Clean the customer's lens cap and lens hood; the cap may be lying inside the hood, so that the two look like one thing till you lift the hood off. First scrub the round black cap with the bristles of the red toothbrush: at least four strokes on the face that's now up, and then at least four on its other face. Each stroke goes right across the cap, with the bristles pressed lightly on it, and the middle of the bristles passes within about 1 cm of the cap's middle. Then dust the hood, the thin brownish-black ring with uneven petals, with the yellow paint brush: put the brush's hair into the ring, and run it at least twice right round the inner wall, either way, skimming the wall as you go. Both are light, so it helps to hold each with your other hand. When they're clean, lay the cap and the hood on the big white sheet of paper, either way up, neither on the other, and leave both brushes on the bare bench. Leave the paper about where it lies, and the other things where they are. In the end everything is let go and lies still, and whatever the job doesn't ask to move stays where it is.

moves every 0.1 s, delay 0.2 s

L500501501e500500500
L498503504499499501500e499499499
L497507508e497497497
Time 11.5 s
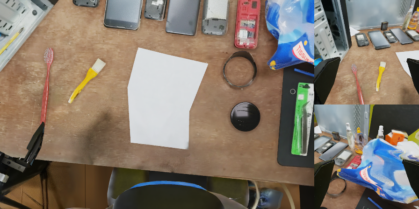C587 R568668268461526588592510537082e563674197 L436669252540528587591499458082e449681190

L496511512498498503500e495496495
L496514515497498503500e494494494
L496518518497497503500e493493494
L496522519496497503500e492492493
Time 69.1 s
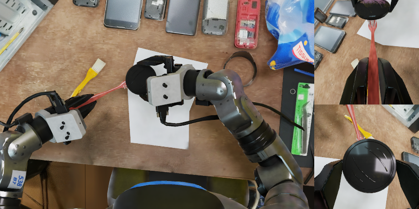C587 R485699268415551512497473596061e548679224 L463696258566558548530539413011e429663191

L497498498
L497497498
L497498498
L498498498500500501490
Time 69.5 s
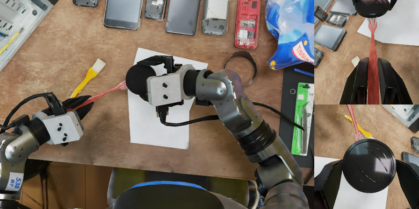C587 R485699268415551512497473596061e548679224 L461695257565558548530539413011e428662190

L500498499
hold
hold
hold
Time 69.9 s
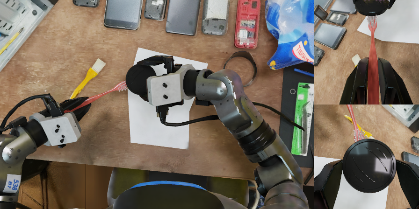C587 R485699268415552512497473596061e548679224 L461695257565559548530539413011e428661189

hold
L496502499
L491506499
L486509499
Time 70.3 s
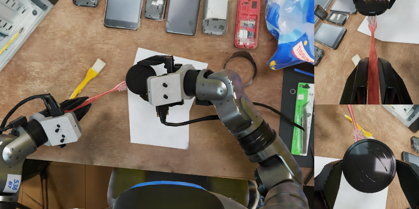C587 R485699268415551512497473596061e548679224 L461695257565559548530539413011e428661189

L484511498
L488510498
R499501498499500499490 L488507498499496498490
R500502495498500498490 L485506498498493497490
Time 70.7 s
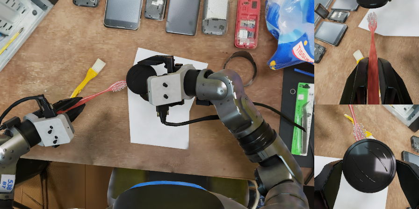C587 R485700268415552512497473596061e548679224 L457697257565558549529540413011e429662189

R500502493497500498490 L482505498498491496490
R499500492497500498490 L481505499498490497490
R500502489497500497490 L483506502498486494490
R501503486496500495490 L483507505498482492490
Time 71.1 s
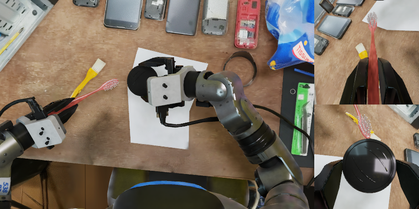C587 R486700267417554511498477597061e548679223 L452697257564555554537539416011e430663188

R501503484495500494490 L483507507498478491490
R501504484494501494490 L483508506497478491490
R501505483494501494490 L484508506497478491490
R502504483494501494490 L485507507498478491490
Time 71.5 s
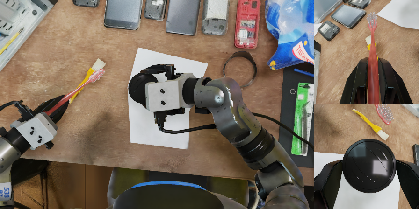C587 R486702262421560509498482598061e548680222 L447699259555549567559534427011e433665186

R502504483495501494490 L485508506497478491490
R502504483495501494490 L485508506497478490490
R502505483494501494490 L485509505497479490490
R502505483494500494490 L485509505497479490490
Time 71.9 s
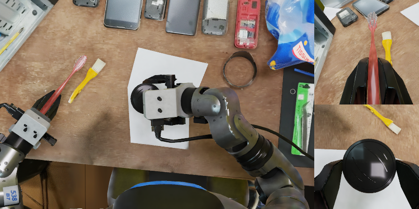C587 R488703257425566507500489599061e548680220 L442700262541544580580525445011e436668183

R501505484494501495490 L485508505497479491490
R501505484495501495490 L486508506497479491490
R501507484495501495490 L486511505498479491490
R501508484495500495490 L487513504498480491490
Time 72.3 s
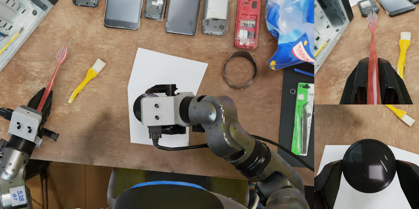C587 R489705252430572504501496600061e548680220 L436702264524542588594514468011e440671182

R500506488496500497490 L492511501497487494490
R499507492498500498490 L496515497497493496490
R499511494498499499490 L499518495498497498490
R499515495 L500521494498497498490
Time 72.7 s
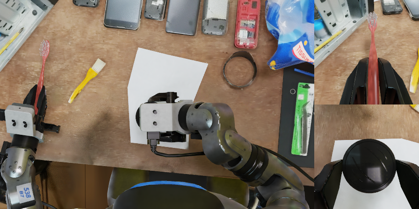C587 R489707248434575501502500600061e548681218 L432705266511541591599507485011e443674183

R498516494498499499490 L501522493497498499490
R498514494 L501520493
R498513495 L502519495
R497512496 L503518496
